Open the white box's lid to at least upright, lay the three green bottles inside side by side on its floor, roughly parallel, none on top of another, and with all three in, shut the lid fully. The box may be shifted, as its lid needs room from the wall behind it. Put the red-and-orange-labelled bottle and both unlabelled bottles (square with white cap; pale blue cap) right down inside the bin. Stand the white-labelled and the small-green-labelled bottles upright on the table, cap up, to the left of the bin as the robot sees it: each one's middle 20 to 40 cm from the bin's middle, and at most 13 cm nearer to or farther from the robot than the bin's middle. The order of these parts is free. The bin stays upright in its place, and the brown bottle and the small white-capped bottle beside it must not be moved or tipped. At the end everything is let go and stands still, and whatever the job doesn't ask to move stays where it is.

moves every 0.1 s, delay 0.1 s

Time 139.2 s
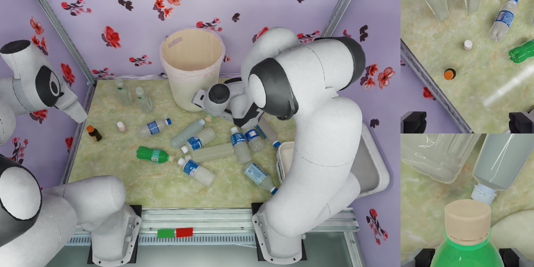C561 R507709397494592539410478538060e549577325 L380662360500600498579499439076e418566256

R531484475493510495500
R544497463488514494500
R551498462488517494500
R556498458487518492500
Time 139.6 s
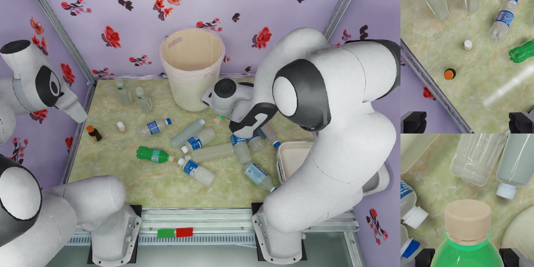C561 R524705385509596526419492558060e557570313 L380662360500600498579499439076e418566256

R554498456487517493500
R555498457486518493500
R556499457487518493500
R555498458487518493500
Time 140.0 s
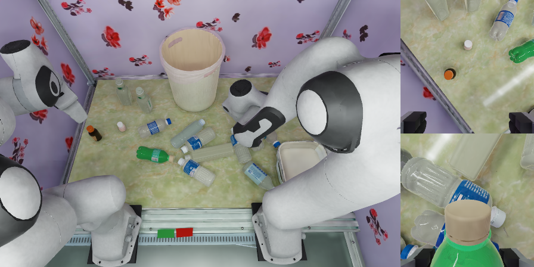C561 R547705368524597503438513577060e563565301 L380662360500600498579499439076e418566256

R555498457487518493500
R555498457485518493500
R555499458485518493500
R554499458484518494500
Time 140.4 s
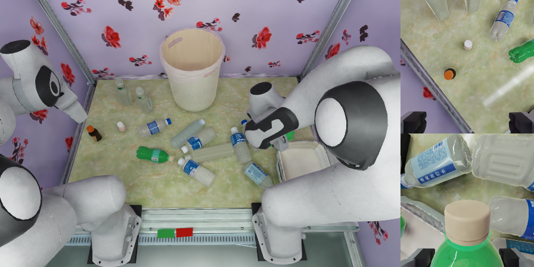C561 R571705350532592475463536586060e567564293 L380662360500600498579499439076e418566256

R554499458483517495500
R551499461487516494500
R548501466492515493500
R533517472498510493500
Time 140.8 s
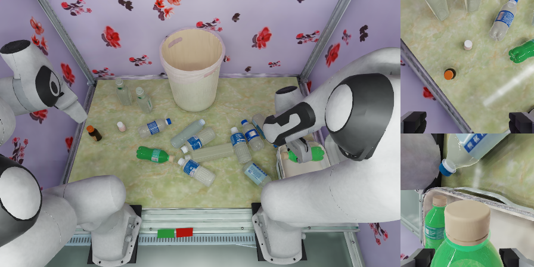C561 R593705334530582451489554584060e571564295 L380663360500600498579499439076e418566256

R521531476502506495500
R507541484506502495500
R504539489507500495500
R501527495505499497500
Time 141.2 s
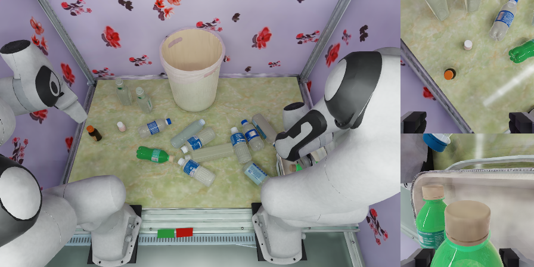C561 R598719327534583455497549587060e575567306 L380663360500600498579499439076e418566256

R501519496503500498500
R502507500501501499514
R501503499500500500511
R499500499500500500507
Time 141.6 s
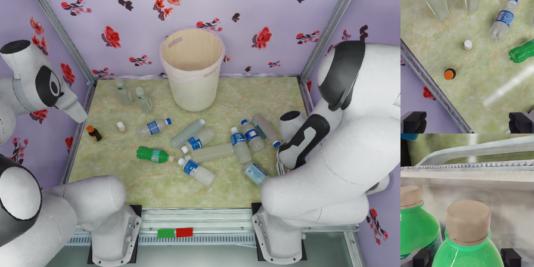C561 R598724326535583457498547588072e576570315 L380663360500600498579499439076e418566256

hold
hold
hold
hold
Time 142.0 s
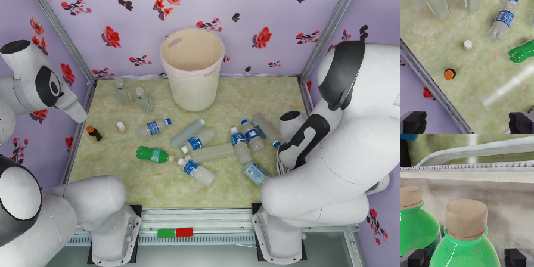C561 R598724326535583457498547588070e576569311 L380663360500600498579499439076e418566256

hold
R500485502497500502500
R500470505494500504500
R494452512494501504500
R489447515494500503500
R488458513495500502500
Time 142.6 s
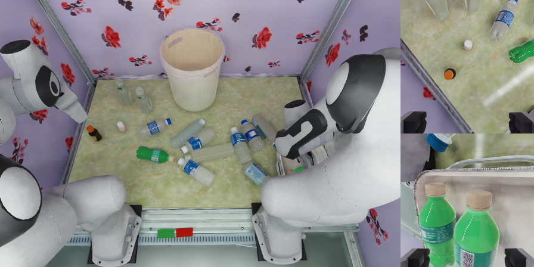C561 R597707330532581451496553585070e573565297 L380663360500600498579499439076e418566256

R492470510496500502500
R497489504
R498496501
hold
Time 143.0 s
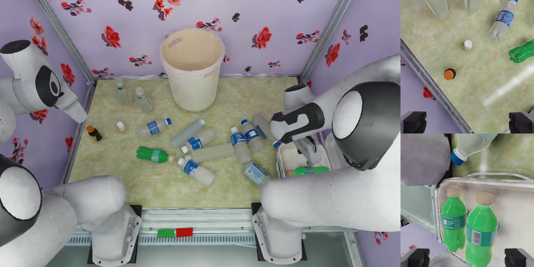C561 R595700333531580448495556583070e571563287 L380663360500600498579499439076e418566256

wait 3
R487501502500501501500
R474502503500502501500
R453502506502503502500
R442502506503504502500
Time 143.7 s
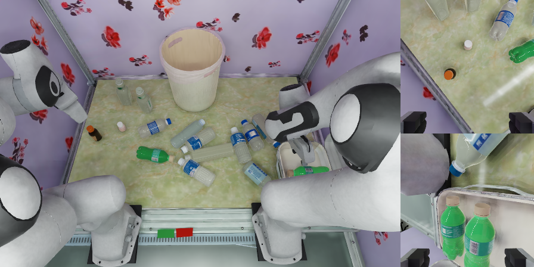C561 R585700334528581448496555584070e570563287 L380663360500600498579499439076e418566256

R435502506505505503500
R436502506506505502500
R436503507506504502500
R435503507505504502500
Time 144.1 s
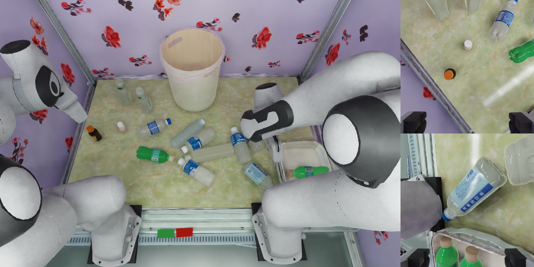C561 R558701337522586454499547588070e566563289 L380663360500600498579499439076e418566256

R434504507504505503500
R436503508504505503500
R437503508505504503505
R436503507505504502505
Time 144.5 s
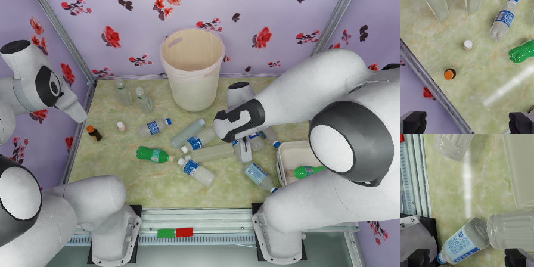C561 R531702340515590459503541591070e560564294 L380663360500600498579499439076e418566256

R435504506504505502505
R435504507504505503500
R436504509504504503500
R437504508504504503500
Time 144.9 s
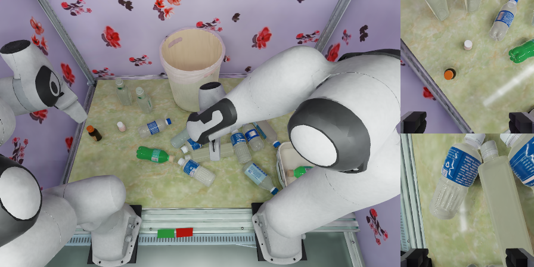C561 R504703342509593464507535593072e551567301 L380663360500600498579499439076e418566256

R436504508504505502500
R436504508505505502500
R436503508505504502500
R437503508505504502500
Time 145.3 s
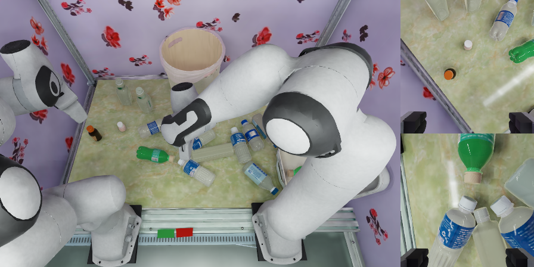C561 R477704345504595470512529595072e542572308 L380663360500600498579499439076e418566256

R437504509504504502500
R436505509504504502500
R439504508504504502500
R443503508505504502500
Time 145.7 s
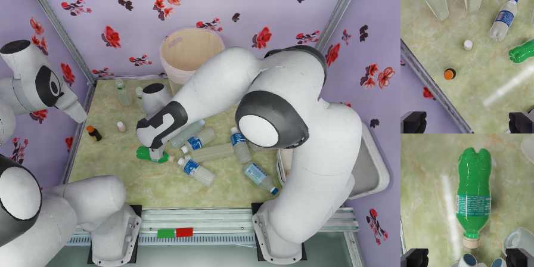C561 R450705348498597476517524596072e531579314 L380663360500600498579499439076e418566256

R460502507504503501500
R473503506503502501500
R490502504
R497501503
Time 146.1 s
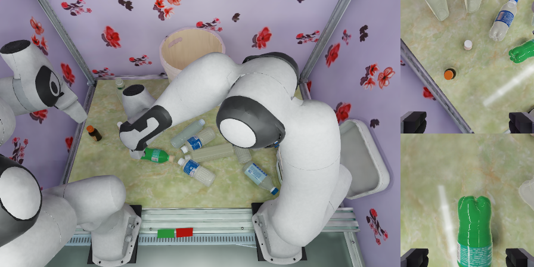C561 R438706349495598480520521596072e525584317 L380663360500600498579499439076e418566256

hold
hold
hold
hold
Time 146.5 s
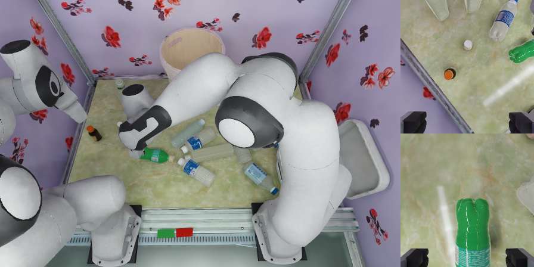C561 R438706350496598480520520596072e524585318 L380663360500600498579499439076e418566256

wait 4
R501515499
R501530498500499500500
R500542498
R499541498
R498529498
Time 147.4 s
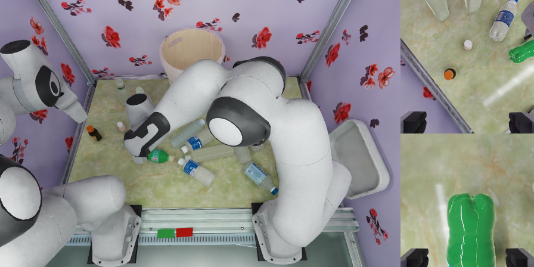C561 R439721348496598480519520596072e520590321 L380663360500600498579499439076e418566256

R498521497
R498509499500499500495
R499502501500500500495
R499498502500500500495
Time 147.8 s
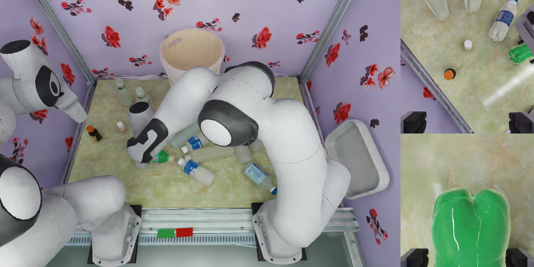C561 R438726348496598480519520596062e517594322 L380663360500600498579499439076e418566256

R500498500500500500495
R500499499500500500495
R500499500500500500495
R501499500500500500495
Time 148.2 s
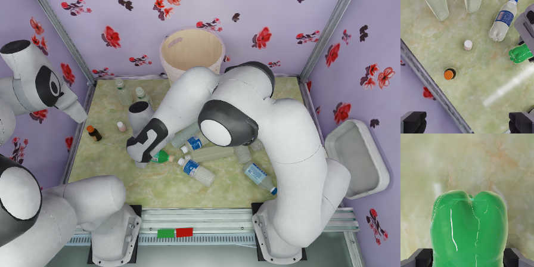C561 R438726348496598480519520596059e517594322 L380663360500600498579499439076e418566256

R500499500500500500495
R500499500500500500495
R500486500499500500507
R500472501
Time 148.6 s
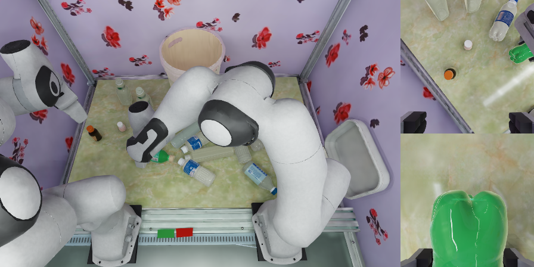C561 R438725348496598480519520596058e518593321 L380663360500600498579499439076e418566256

R500465501
R501470500
R501489498
R501498499
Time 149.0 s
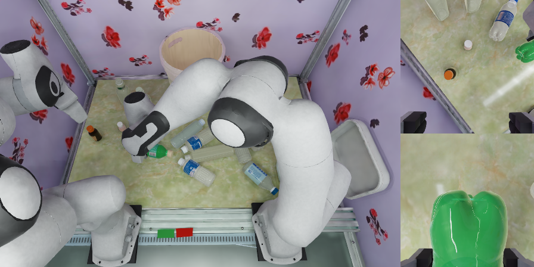C561 R438713348496598480519521596058e522588319 L380663360500600498579499439076e418566256

hold
hold
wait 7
R501487500
R502474500500501500500
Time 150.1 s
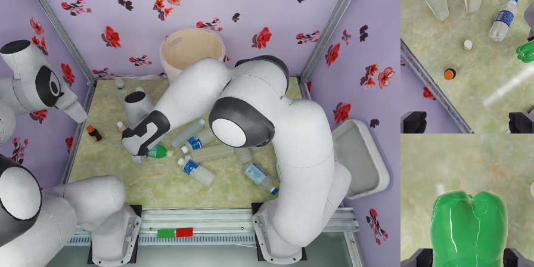C561 R438713348496598479519521596058e524585318 L380663360500600498579499439076e418566256

R521472500500510498500
R539482498499518497500
R557497498499524496500
R560499498500527496500
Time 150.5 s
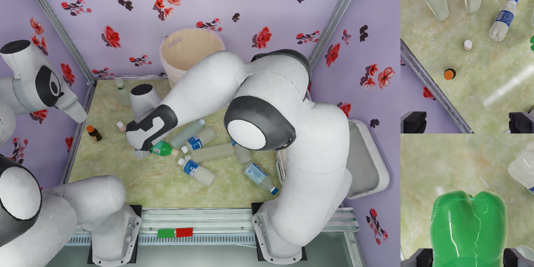C561 R451705348495598479542521588058e531578312 L380663360500600498579499439076e418566256

R564497498500529495500
R565497497499530495500
R566497497499530496500
R566498498499530496500
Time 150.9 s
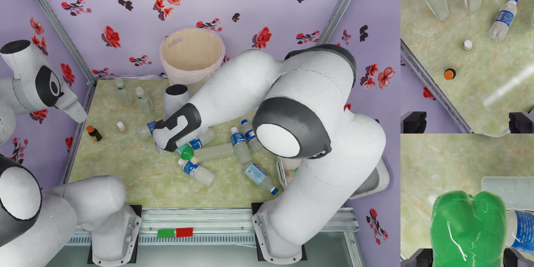C561 R478704348493598480577518561058e543570305 L380663360500600498579499439076e418566256

R566498497499531495500
R566498498499531495500
R565497498500530495500
R566497497499530495500
